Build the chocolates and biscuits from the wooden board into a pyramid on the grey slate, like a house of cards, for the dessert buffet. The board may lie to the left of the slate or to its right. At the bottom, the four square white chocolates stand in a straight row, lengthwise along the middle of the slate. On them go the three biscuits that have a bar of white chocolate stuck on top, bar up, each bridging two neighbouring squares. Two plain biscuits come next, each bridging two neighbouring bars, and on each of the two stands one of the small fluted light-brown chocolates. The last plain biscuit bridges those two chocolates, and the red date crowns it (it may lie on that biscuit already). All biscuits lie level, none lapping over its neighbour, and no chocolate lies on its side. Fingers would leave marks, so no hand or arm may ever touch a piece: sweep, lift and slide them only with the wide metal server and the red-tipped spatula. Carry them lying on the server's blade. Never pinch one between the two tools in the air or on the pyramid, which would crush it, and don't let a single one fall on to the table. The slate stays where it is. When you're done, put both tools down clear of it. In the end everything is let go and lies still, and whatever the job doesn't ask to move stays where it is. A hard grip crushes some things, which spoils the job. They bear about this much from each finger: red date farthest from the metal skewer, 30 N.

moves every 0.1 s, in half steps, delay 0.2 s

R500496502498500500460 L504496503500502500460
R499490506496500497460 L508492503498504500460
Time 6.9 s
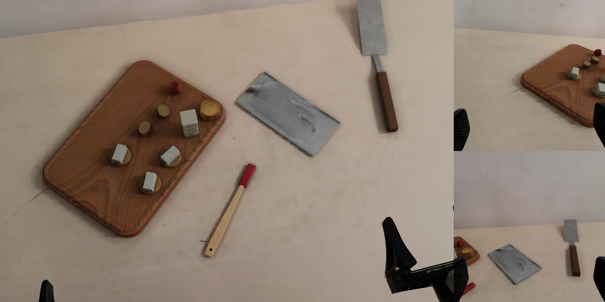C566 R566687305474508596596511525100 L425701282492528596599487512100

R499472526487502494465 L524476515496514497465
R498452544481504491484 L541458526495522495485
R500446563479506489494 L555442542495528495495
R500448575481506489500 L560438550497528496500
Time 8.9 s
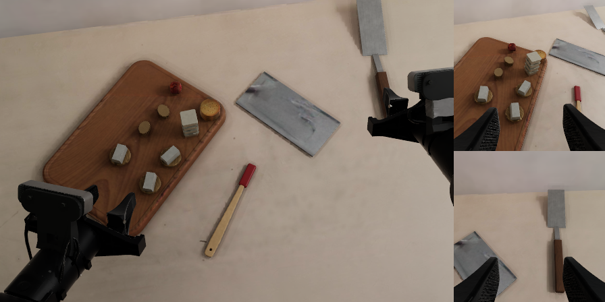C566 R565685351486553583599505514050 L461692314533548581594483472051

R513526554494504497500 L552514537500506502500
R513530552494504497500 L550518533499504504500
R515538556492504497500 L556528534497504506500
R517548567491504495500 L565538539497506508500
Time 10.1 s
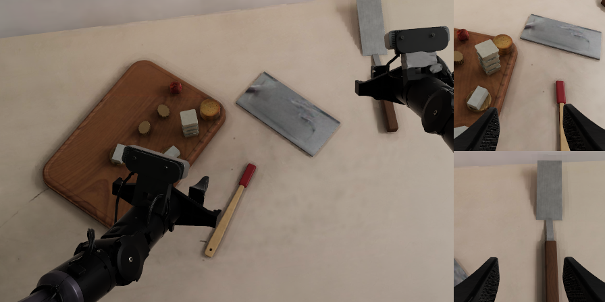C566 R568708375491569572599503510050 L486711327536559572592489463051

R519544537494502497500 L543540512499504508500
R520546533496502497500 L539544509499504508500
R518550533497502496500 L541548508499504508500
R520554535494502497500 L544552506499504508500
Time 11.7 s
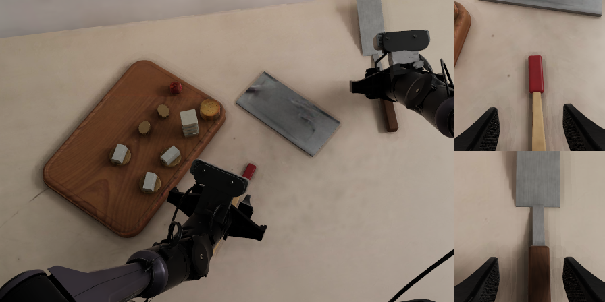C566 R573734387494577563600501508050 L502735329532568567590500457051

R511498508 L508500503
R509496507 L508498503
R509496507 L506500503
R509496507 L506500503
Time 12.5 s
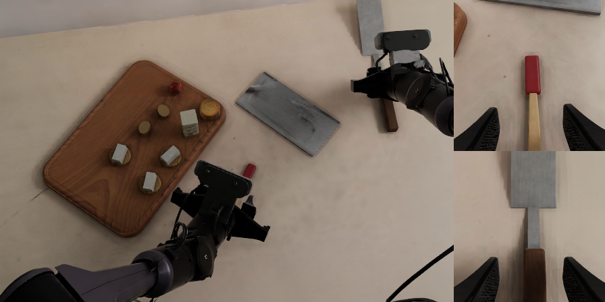C566 R574734388495577564600501507050 L503735329531567567590501457051

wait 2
R500504500 L500502500
R502508500 L500508500500502502500
R502516500496500499500 L502516502498500502500
R502520500 L502520502497500504500
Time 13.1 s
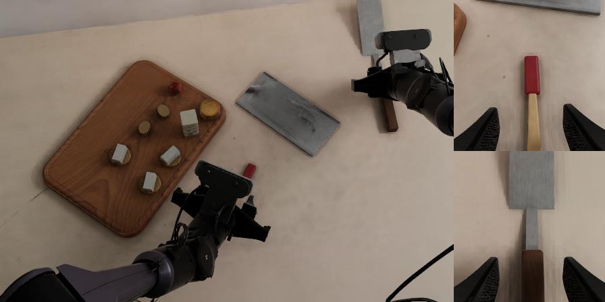C566 R574734389495577564600500507050 L503735329531567567590501457051

R500516500 L502516500
R500516498 L500516500
R500516500496500501500 L500516500498500502500
R500516500 L500516500
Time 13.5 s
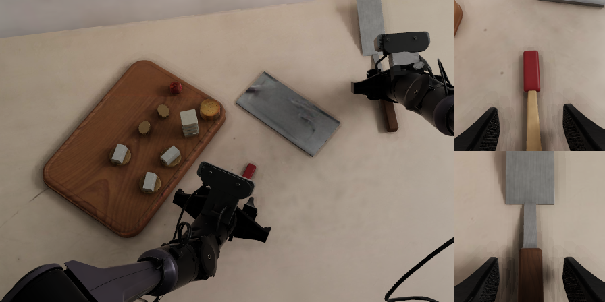C566 R575737389496578562600500507050 L503738329530569566590502457051

R500516500 L502514500498502502500
R498514498 L502514500
R498510498 L500508500
R498504498 L500504500
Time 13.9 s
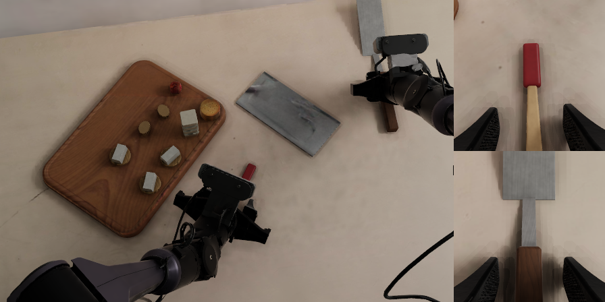C566 R575740389495579561600500507050 L503741329529570566590502457051

hold
hold
R498502498500500502460 L498504500498500502460
R498504498500500500460 L498508500498500500460
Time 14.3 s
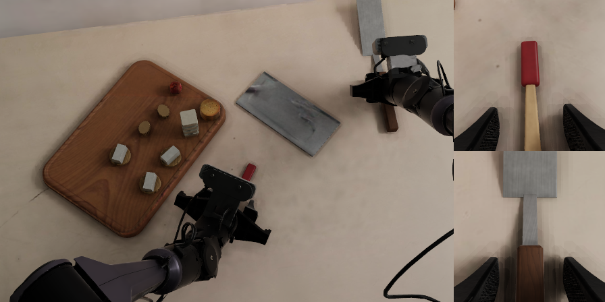C566 R575740389495579561600500507050 L503741329530570565590502457051

R500504498500500500465 L498508500498500500464
R501504496500500500481 L498508500498498500484
R501504496498500500481 L496506499498500502490
R501504496498500500481 L496506499498500502490
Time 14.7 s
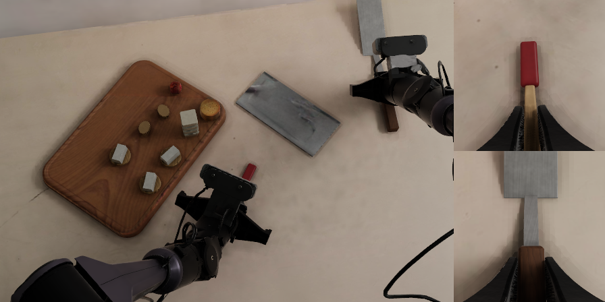C566 R575740389495579562600501507020 L504742329530570565590502456010

R501504496 L496506499498500502490
R500504498 L496506497
R498504498 L496506497
R498504498 L496506497
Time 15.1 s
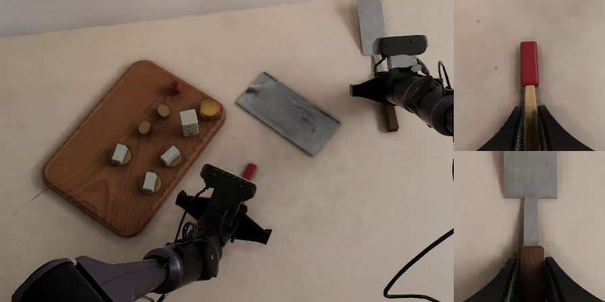C566 R575740389495579562600501507020 L504742329530569565590503456010

R498504498 L496506497
R498502498 L498506498
R498502498 L499504496
R498504498 L499504496
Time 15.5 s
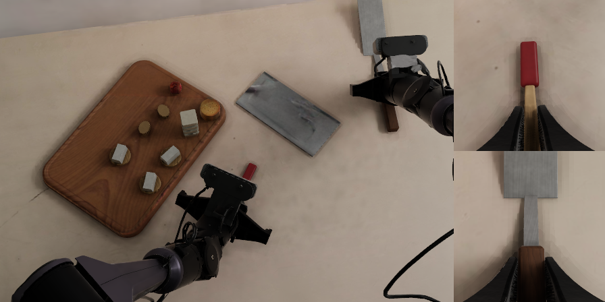C566 R575740389495579562600501507020 L504742329530569565590503456010

L499504496
L499504496
L501504496
L500504498
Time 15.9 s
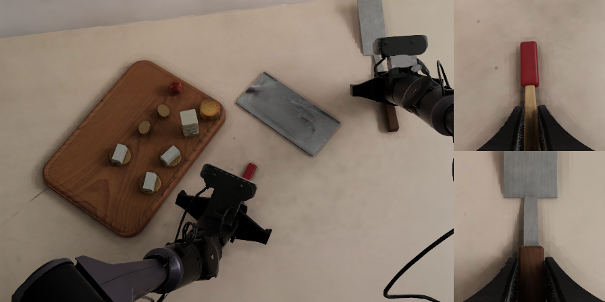C566 R575740389496579562600500507020 L504742329530570565590503456010

L498504498
L498504498
L500504498
L500504498
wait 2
R500494498502500500490 L500494498
R500486498 L500486498
R500472498506500501490 L498472500
R500458500508500501490 L500458500
R500448502510502501490 L502448502
R501438508514502502490 L501440508506498497490
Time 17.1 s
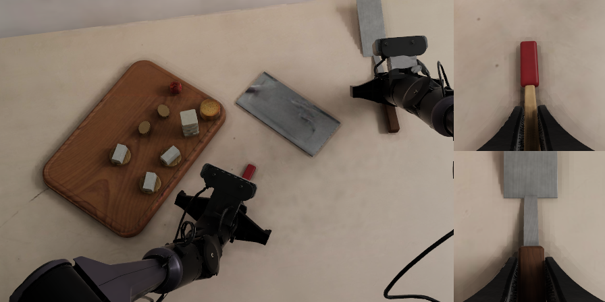C566 R575740388495579561600500508020 L503741328529571564590503456010

R502444512514504502490 L502446514508498497490
R504456513512502502490 L504454517511498495490
R504466513510502501490 L504462517509498495490
R504468513508502501490 L506462517509498495490
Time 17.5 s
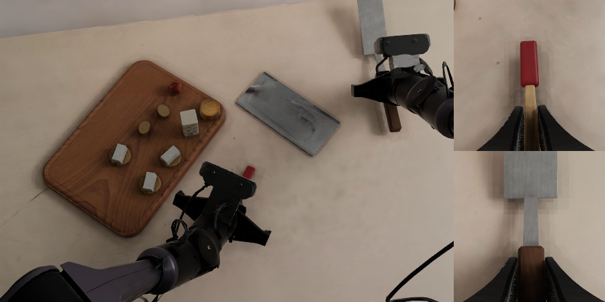C566 R574736387495578563600500508020 L503738327528573562590502456010

R504468513508504501490 L506464517511498495490
R505470511508504501490 L506462517511498495490
R505474511508504501490 L504468517510498497490
R505482509506502499490 L500478514508498499490
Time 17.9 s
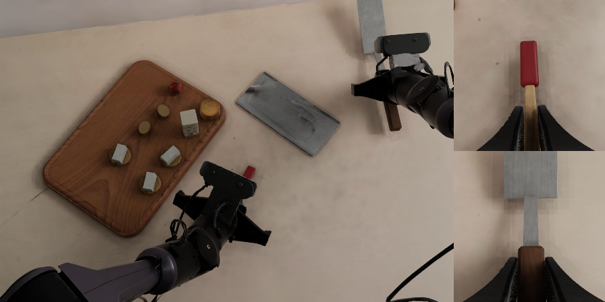C566 R574735387494577563600501508020 L503737327529573562589502455010

R505490507 L499488508
R505494505 L499496504
R503496504
R502496502
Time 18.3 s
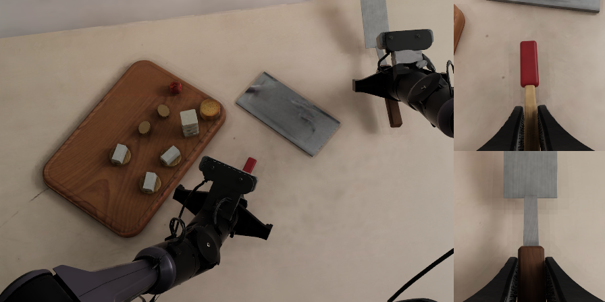C566 R575733388495576565600501507020 L503734329529570565590503456010

hold
hold
hold
hold
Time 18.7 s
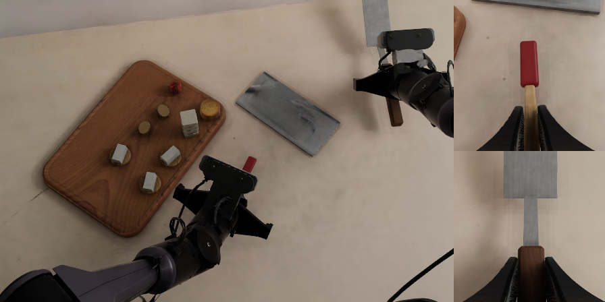C566 R575732389495575565600500507020 L503734329529570565590503456010

hold
R495494495500500502490 L496480501501500496490
R487488490 L494460501503502492490
R469480474495498507490 L485438506503506490490
R453478455492496511490 L477432507503510490490
R446480448488494513490 L475438507501512492490
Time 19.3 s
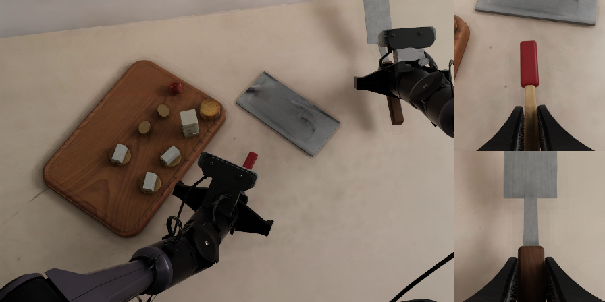C566 R575730388495574567600502506020 L503727330532567567590501456010

R435484441486492512490 L473452506499514496490
R432486434484492512490 L473464506498516500490
R429488430482492512490 L471470508498518500490
R447496446485494508490 L479480505498514502490
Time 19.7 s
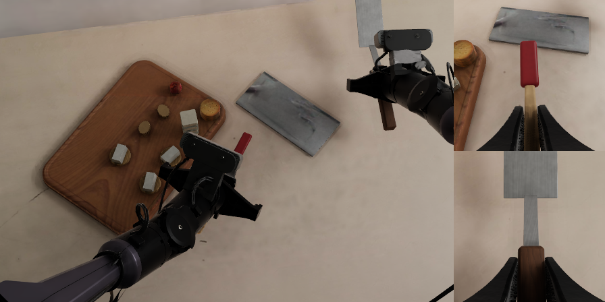C566 R566724381488576564599509508020 L499716334539564566588497452010

R449498445485494508490 L481490508496514501490
R444498438485494506490 L478496511494516503490
R437496429483492508490 L476498515494520503490
R431496426481492508490 L471498518493520505490
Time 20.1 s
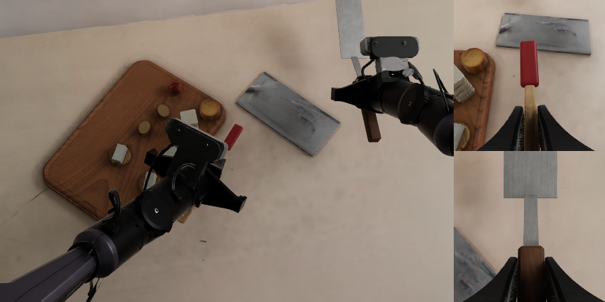C566 R558721373483579559599515509020 L495714336543565563584496446010

R433496427481490506490 L473498519493520505490
R437496427481492504490 L476502517492518503490
R437496425482492500490 L474508515491520505490
R437498425482492500490 L472512516489520507490
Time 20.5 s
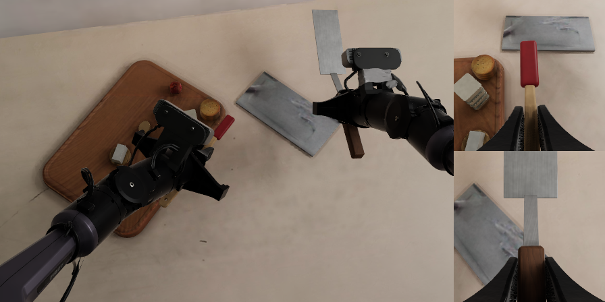C566 R547717363477582552597520512020 L490711341547567558579498439010

R441498428482492498490 L472512514491522507490
R443500428482492496490 L472512516491522507490
R443500428485492494490 L470512516491522507490
R447500430485494494490 L472512516491522507490
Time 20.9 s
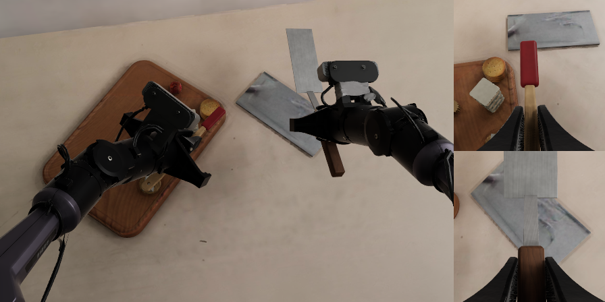C566 R536715352474585546597522514020 L485710345551569552573498431010

R447500430487494492490 L472512516491524507490
R445500430487492490490 L470512516493524507490
R448500435489492490490 L470512514493524507490
R448498437491494489490 L470512516493524507490
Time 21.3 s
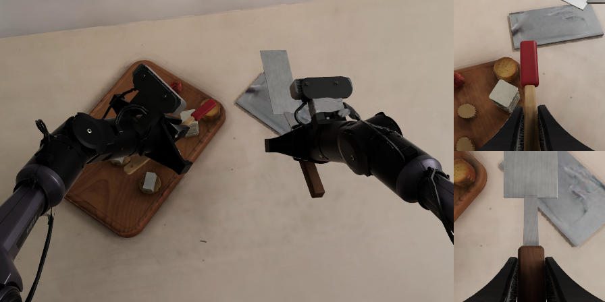C566 R526713342474588539596521517020 L480710350554571545565499424010

R444496438493494489490 L471514518493526509490
R447494441495494489490 L472514516493526509490
R447496441498494488490 L470514516493526509490
R446498438500494486490 L470512516495528509490
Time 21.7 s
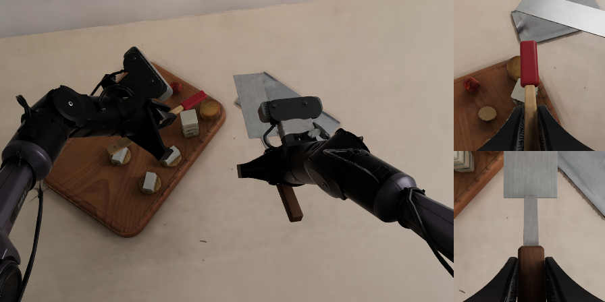C566 R516712331476591535596518520020 L475709355556573538555502416010

R447500443500494486490 L470512516495526509490
R449510443500496484490 L472520516495526509490
R453520447500496482490 L474526515493526509490
R462526455500498482490 L476530513493524509490
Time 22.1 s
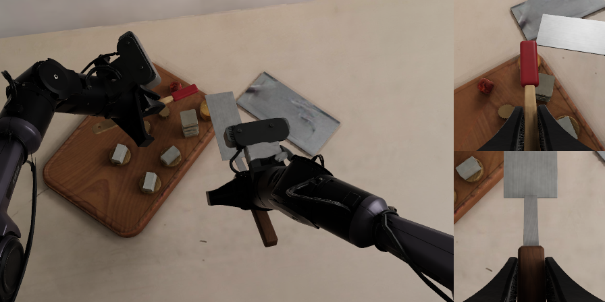C566 R507710323478591534596514524020 L471709360557576532545504411010

R471522464502498484490 L479528505493518507490
R481526475502498484490 L484536500491514505490
R488528484502500486490 L488540498489510505490
R494528487500500486490 L490542499490510503490
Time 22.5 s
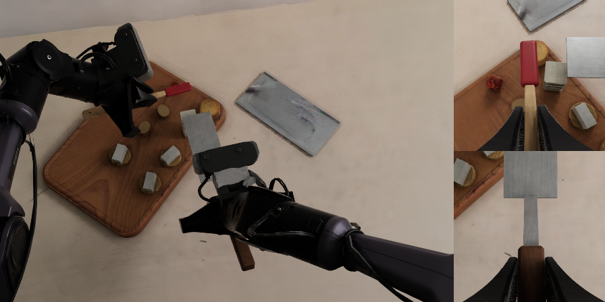C566 R498713314482592534596508527020 L467711364557578525533506406010

R497526492500500486490 L493538495490508503490
R503524496502500488490 L495534491492506503490
R504524499501500490490 L499530490492504501490
R506524499501500492490 L504528488494502501490
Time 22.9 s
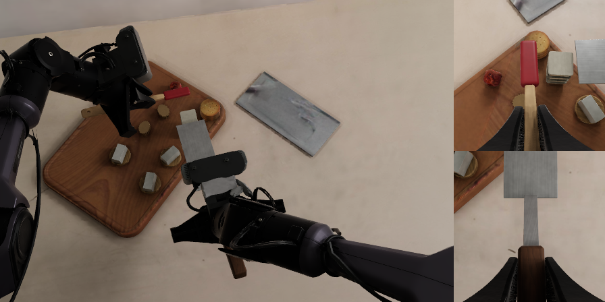C566 R497716313486593534596505527020 L467716365557579521530504405010

R506522499501500492490 L504526488494502501490
R506522499501500494490 L504526488492502501490
R508526499501500494490 L504528488494500499490
R508524499501498492490 L504526488494500499490
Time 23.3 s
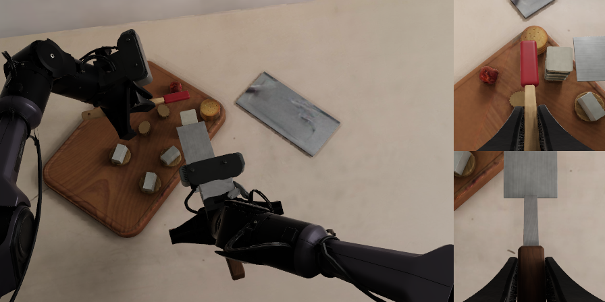C566 R496717313486593534596504526020 L467717364557580520529503405010

R508520499501498492490 L503522490494500499490
R508518499501498492490 L505514491494502499490
R508516499501498492490 L505514491494502499490
R508516499501498492490 L505514491494502499490
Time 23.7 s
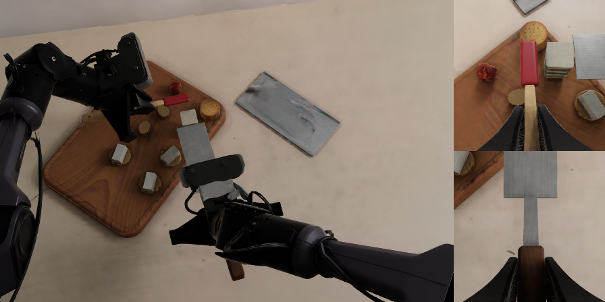C566 R496718313486593535596504526020 L466719364556580520530503405010

R508516497501500492490 L505514491494502499490
R508514497 L505510493
R506508497 L505506493
R506504499 L503504494
R504502501 L503502496
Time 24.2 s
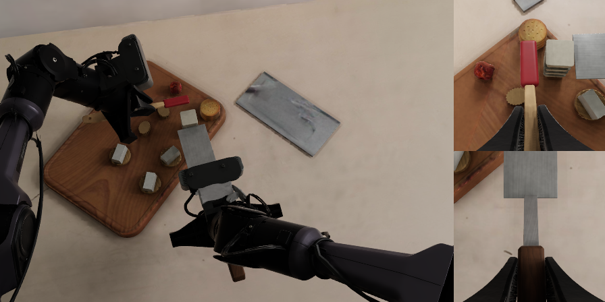C566 R497720313488593535596502527020 L466720364556580519530502405010

L503502496
hold
hold
hold
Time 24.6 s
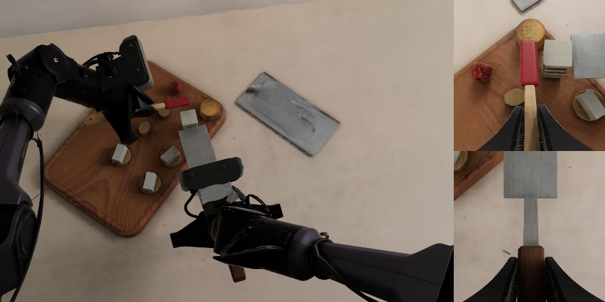C566 R497720313489593535596501527020 L467721364556580519529502404010

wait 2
L500504498
R498500500 L500506498
R498502500 L501514496
R498504498 L500518498
R498504498 L500516500
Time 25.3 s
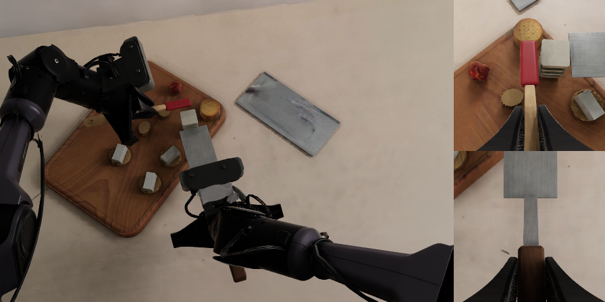C566 R497720313489593535596501526020 L467722363557580517529500404010

R498504498 L499512504
R498504500 L499508506
L499504508
L499502508
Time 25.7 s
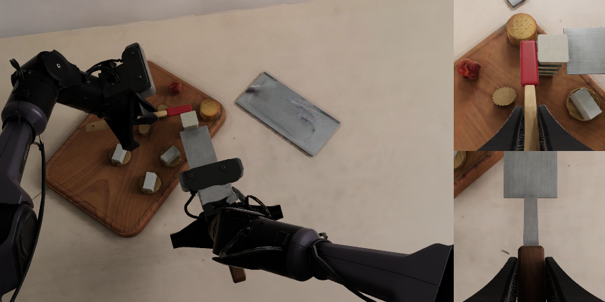C566 R497721313490593535596501526020 L467724362557580516528499404010

L497500506
L497498506
L499498508
L499492504
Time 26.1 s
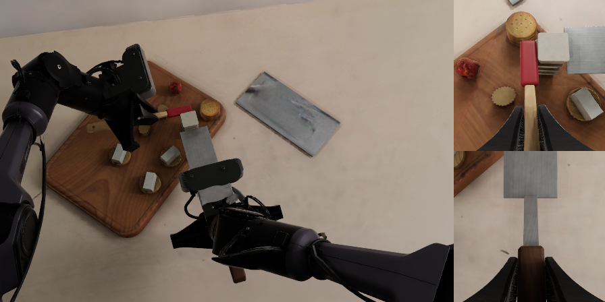C566 R497721313490593535596501526020 L467724362557580516528500404010

L500484502504500501490
L503486492
L504488484
L507488481
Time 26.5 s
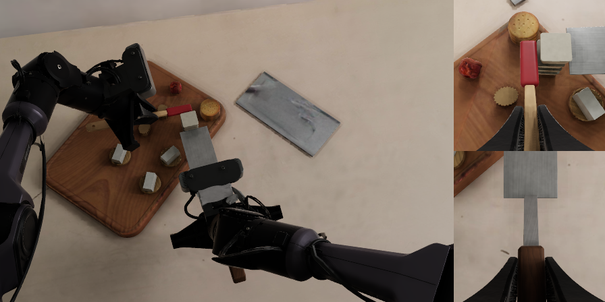C566 R497721313490593535596501526020 L467724362557581517529500404010

L507488479
L507488479504502499490
L507490481
L507490481
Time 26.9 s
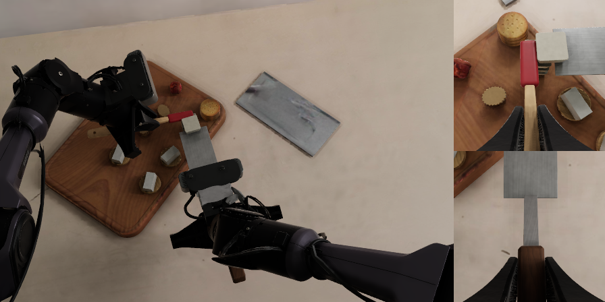C566 R497721313490593535596501526020 L468724358557581517528500404010

L507490481504502501490
L506488487
L505488493
R500498500 L500488500
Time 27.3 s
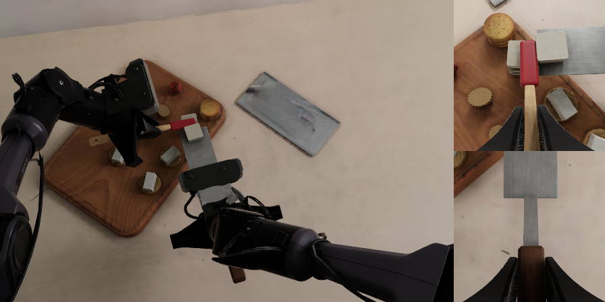C566 R497721313490593535596501526020 L469724354557580517527501404010

R500496500 L497488508
R500492500 L496482512
R500488500 L494476515
R502482500 L494472513
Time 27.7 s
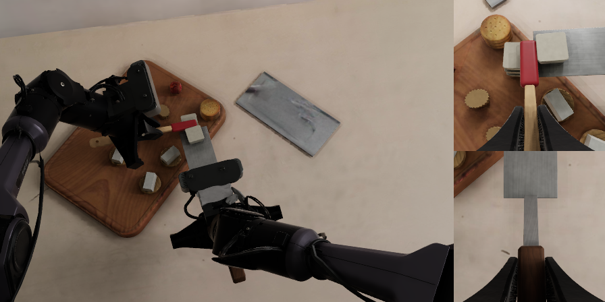C566 R497721313490593535596501526020 L470723355557580518527502404010

R502478500 L493472505
R500478500 L492484499
R498480500 L492490499
R498484500 L492494499
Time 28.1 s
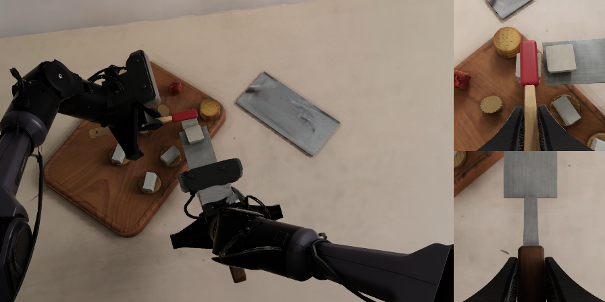C566 R497720313490593535596500527020 L470719357558579519527503404010

R498486498 L492494499
R498486498 L492494501
R498488500 L492494501
R498492500 L494494499
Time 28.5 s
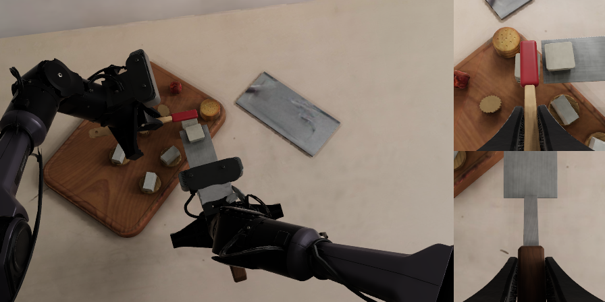C566 R497719313490593535596501527020 L470719357558580518527503404010

L496496499
L498496500
L498496502
L498496502
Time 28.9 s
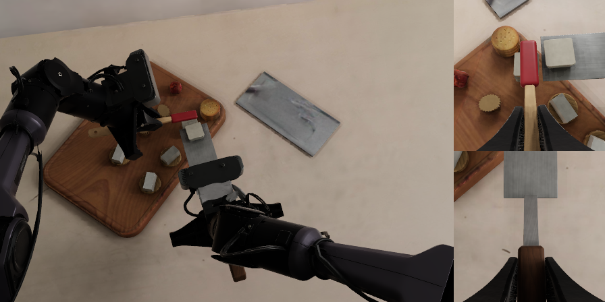C566 R497718313490593535596501526020 L470719356557580518527502404010

L498496502
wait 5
R502494500500498500490 L500488500
R502488500 L502476500
R515480508500494500490 L512456500498494500490
R530474518500490500490 L522442501498490500490
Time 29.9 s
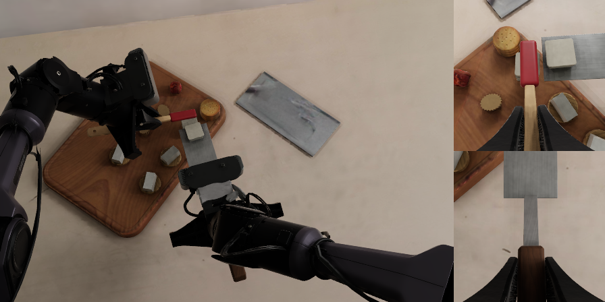C566 R497717312489593535596501527020 L469717357557580518527503404010

R552478533500486500490 L540448503498484500490
R571486542500482498490 L558460504498480498490
R567496539500480498490 L560476502498482498490
R565502543500478498490 L561488508500480498490
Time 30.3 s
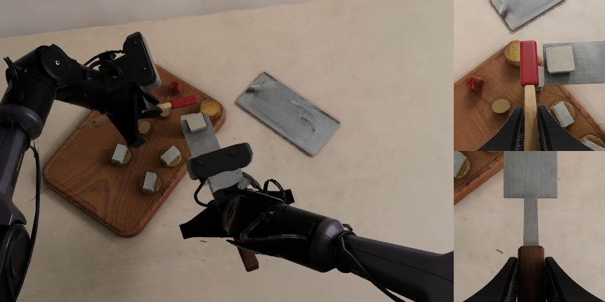C566 R504712317486593534594501534020 L473708357556580522535501406010

R565504545500476500490 L563494514502478500490
R568506549500476500490 L567496515502476498490
R568506551502476500490 L569498515502476498490
R566506553502476500490 L569500515502474498490
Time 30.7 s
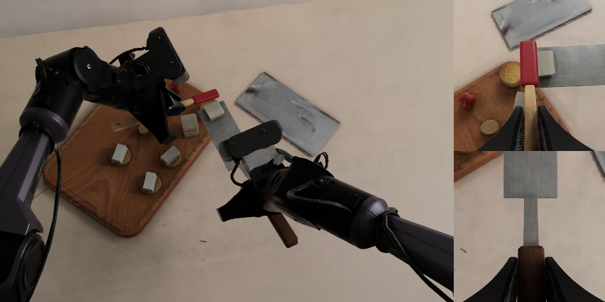C566 R515712324483593532589501545020 L483707358553581527545500411010

R566506553502474502490 L568500517502474498490
R565504555502474502490 L568504517502474498490
R565504557502474502490 L568508517500476498490
R565504559502476500490 L568510517500476498490
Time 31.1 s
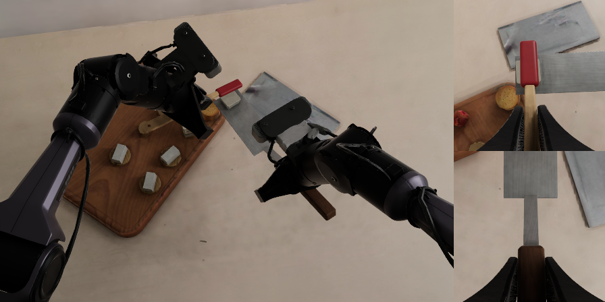C566 R527712333479593529582501557020 L493705359549580535557501418010

R563512561502476500490 L570522517500476500490
R561522559500476500490 L571534515502476500490
R561530559500476500490 L571542515502476498490
R541526540500484500490 L553534513502482498490
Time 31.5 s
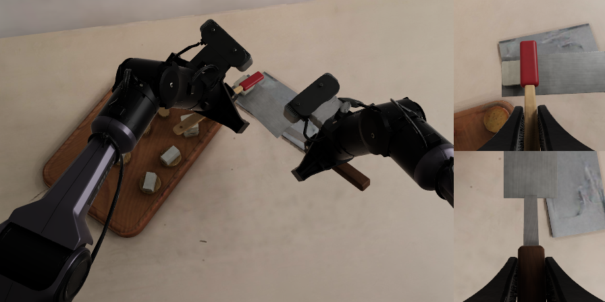C566 R538712343475593527573500568020 L503707361544580540567500426010

R536534535498486500490 L547546514502486498490
R535546537498488500490 L547560514502486498490
R539552540498488500490 L550572515504486499490
R530542530498492502490 L541560510502490498490
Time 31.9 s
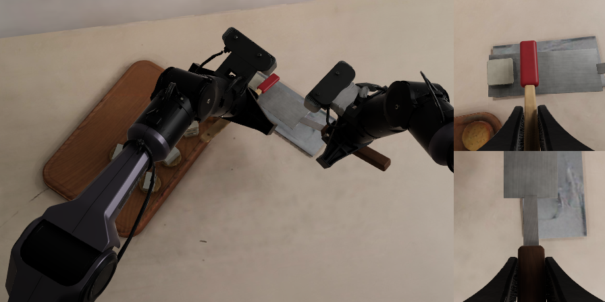C566 R544716349473593525567500574020 L510712363540580544574500433010

R515538520 L529554506
R506536513 L519548507
R505536511502502500490 L515546506
R505536507 L512548502
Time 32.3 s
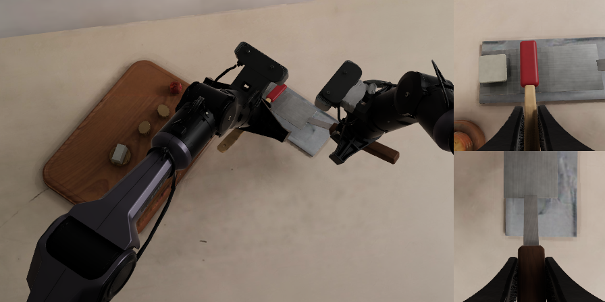C566 R548723353471593522562501578020 L514722364538580546578500437010

R506534503 L512548498
R506530501 L512538498
R508528501 L508532497
R510528501 L506530499
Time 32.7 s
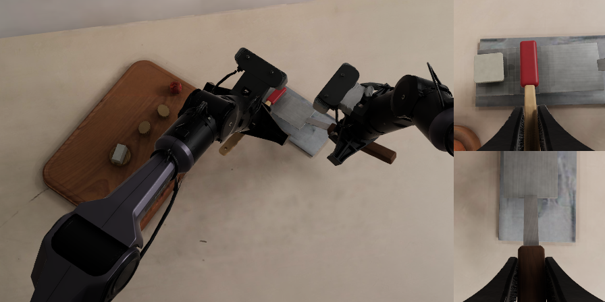C566 R548726354471593523562500579020 L515727365537580547578500438010

R512528502 L504530501
R510526499 L504526501
R510526499 L502526502
R510526499 L500528502
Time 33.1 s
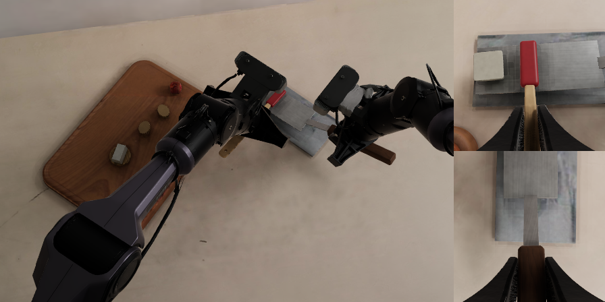C566 R548728355471593523562500579020 L515729365538580547578500437010

R510522499 L502526502
R508518499 L502522500
R508516499 L502518500
R506516497 L502516502
